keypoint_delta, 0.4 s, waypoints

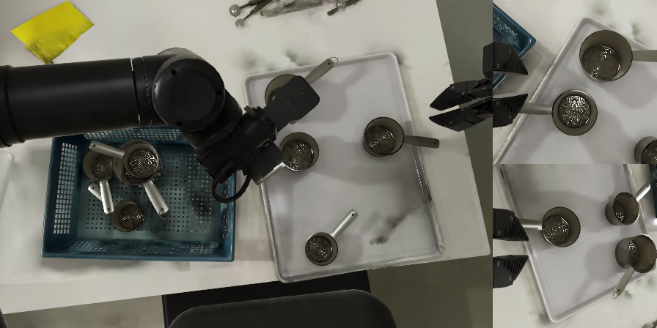R 311 764 240, -45 89 3, 16 4 99, 19. L -19 761 164, -3 99 15, 62 13 -77, 25. Camera 862, -4 98 19, 100 4 0

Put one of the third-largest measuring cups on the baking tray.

R500500500499500495501500504 L384480512466502478501500507
